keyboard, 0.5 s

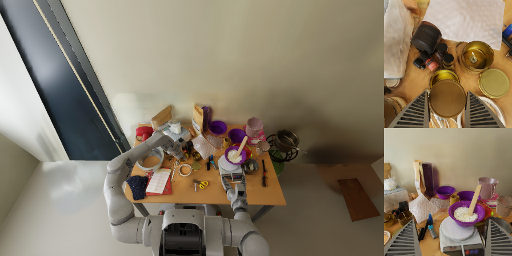R 242 1056 474, 2 37 93, 100 0 -2, 119. L -78 1227 710, 23 94 26, 75 0 -66, 66. Camera 1293, 0 78 63, 100 0 0

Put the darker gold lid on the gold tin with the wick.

L> w1 x4
